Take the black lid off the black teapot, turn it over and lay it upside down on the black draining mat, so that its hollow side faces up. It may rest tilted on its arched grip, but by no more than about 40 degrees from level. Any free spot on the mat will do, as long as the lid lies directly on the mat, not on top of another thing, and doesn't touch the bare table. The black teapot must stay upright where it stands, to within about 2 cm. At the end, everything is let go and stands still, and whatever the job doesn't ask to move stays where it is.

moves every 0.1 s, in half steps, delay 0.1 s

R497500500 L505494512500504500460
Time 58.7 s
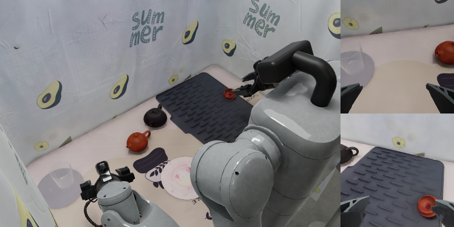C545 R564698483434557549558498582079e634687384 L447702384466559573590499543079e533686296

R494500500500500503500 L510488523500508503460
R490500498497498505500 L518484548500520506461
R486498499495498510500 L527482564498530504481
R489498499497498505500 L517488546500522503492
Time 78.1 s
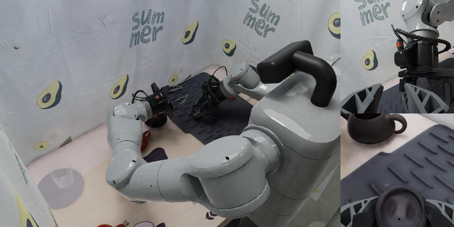C545 R524728480434574512518501598057e630682427 L512694471581507558548547426026e475666359

hold
R500504500
R500508500
R500512500
R499514499
R499514496
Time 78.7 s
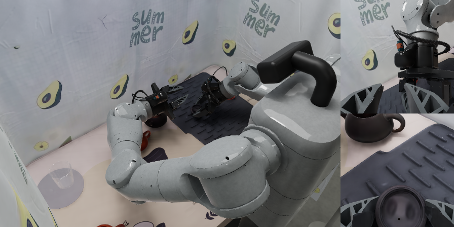C545 R524729480434574512518500598057e630682427 L512694471581507558548547426026e475666359

R499512496
R499512496
R499514496
R499514496
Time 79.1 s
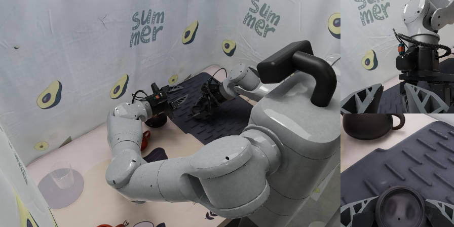C545 R524730480434574512518500598057e630682427 L512694471581507558548547426026e475666359

R499514496
R500516494
R500500500
R500500500500500500490
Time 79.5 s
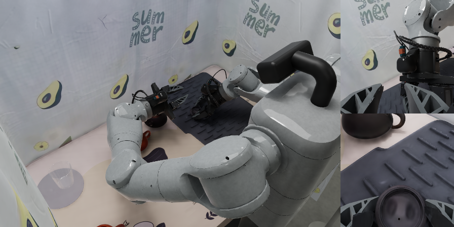C545 R524731481433574513518500598057e630682426 L512694471581507558548547426026e475666359

hold
hold
hold
hold
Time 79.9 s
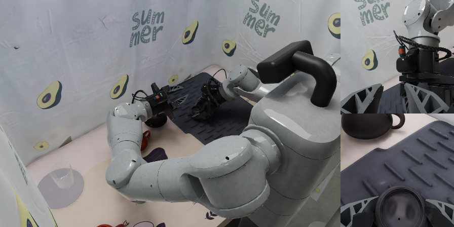C545 R524731481433574513518499598057e630682426 L512694471581507558548547426026e475666359

R500502497500500500520
R501502499500500500520
R500502500500500500514
R499500499
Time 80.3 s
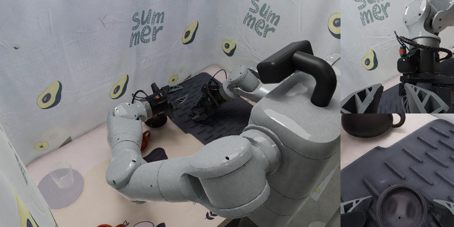C545 R524732480434574513518499598074e630682426 L512694471581507558548547426026e475666359

R499500499
R500500500
hold
R500494500
R501488499
R509472498
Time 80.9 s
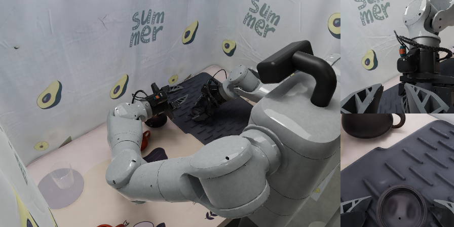C545 R524731480433573513518499598075e630682426 L512694471581507558548547426026e475666359

R514460498
R523448499
R527444497
R524456497
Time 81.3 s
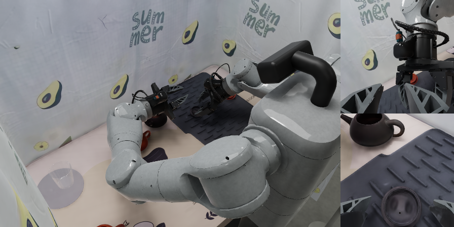C545 R527723480433573513518499598075e633681427 L512694471581507558548547426026e475666359

R517470498
R509488498
R504496499
hold
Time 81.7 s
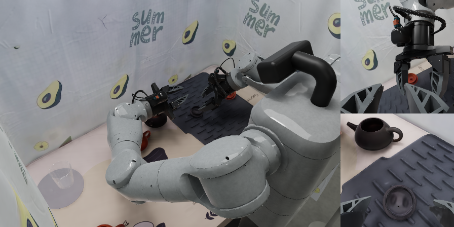C545 R529718480433573513518499598075e636679427 L512694471581507558548547426026e475666359

hold
hold
hold
hold
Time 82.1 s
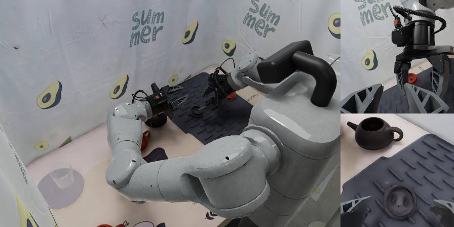C545 R530718479433573513518499598075e636679427 L512694471581507558548547426026e475666359

hold
hold
hold
hold
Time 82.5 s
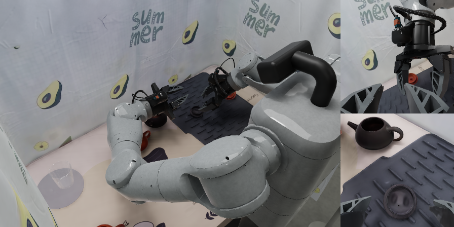C545 R530718479433574513518499598075e636679427 L512694471581507558548547426026e475666359

hold
hold
hold
hold
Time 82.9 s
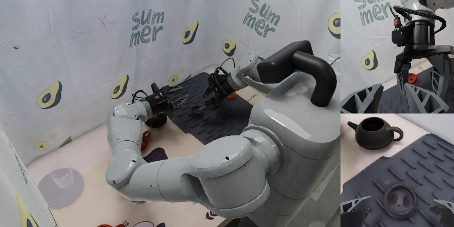C545 R530718479433574513518499598075e636679427 L512694471581507558548547426026e475666359

done
